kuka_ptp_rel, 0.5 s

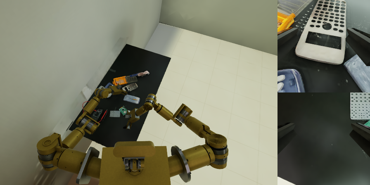R joints -43 93 50 -80 42 91 -24, 328 92 84, 1 50 -87, 100 -2 0, 88. L joints 31 94 -67 -32 -39 44 30, 713 76 17, 48 -60 -64, -78 -63 0, 78. Camera -113 -6 1324, 51 -2 -86, -3 -100 1

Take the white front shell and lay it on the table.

R: GRIP(89.2)
L: PTP_REL {A1 9.49, A2 -5.53, A3 0.58, A4 -27.40, A5 2.48, A6 14.86, A7 -6.86}
L: GRIP(66.9)
